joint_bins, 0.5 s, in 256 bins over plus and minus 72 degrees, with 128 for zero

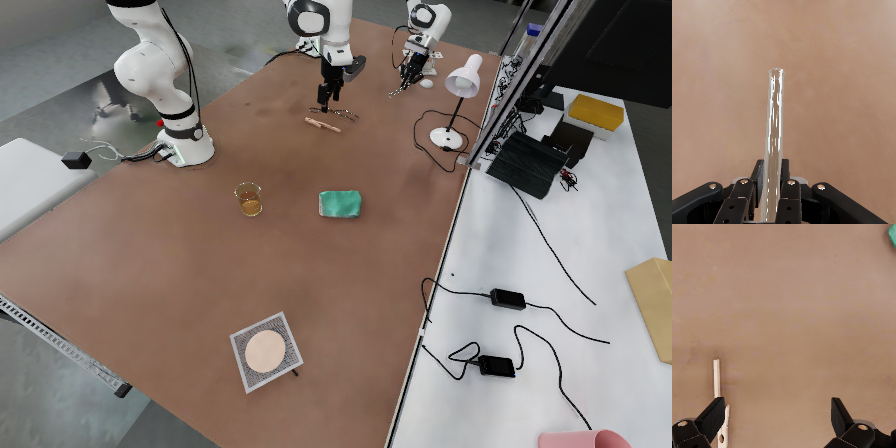R joints 9 1 24 -129 0 130 35, 435 -241 190, 0 0 -100, -2 -100 0, 89. L joints 23 40 -34 -109 -18 134 117, 576 331 50, -18 -54 -82, -95 33 0, 18. Camera 825 -1092 760, -20 55 -81, 90 43 7

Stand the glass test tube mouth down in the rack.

128 128 128 128 128 128 128 254 129 125 127 127 128 126 127 1
